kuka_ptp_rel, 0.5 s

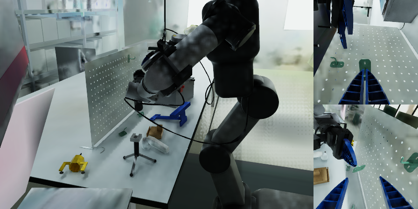R joints -11 -49 0 -96 64 -64 -5, 404 -157 276, 34 90 -28, 92 -25 31, 58. L joints -46 48 -72 -90 -145 25 -22, 412 -55 233, 37 -93 -6, -12 1 -99, 3. Camera -49 1175 575, 27 -90 -34, -96 -29 0

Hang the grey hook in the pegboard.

R: PTP_REL {A1 9.46, A2 9.62, A3 -3.89, A4 -3.34, A5 -8.91, A6 6.06, A7 5.64}
R: GRIP(58.5)
L: PTP_REL {A1 8.84, A2 9.29, A3 5.10, A4 -10.78, A5 18.78, A6 7.82, A7 -22.49}
L: GRIP(0.0)
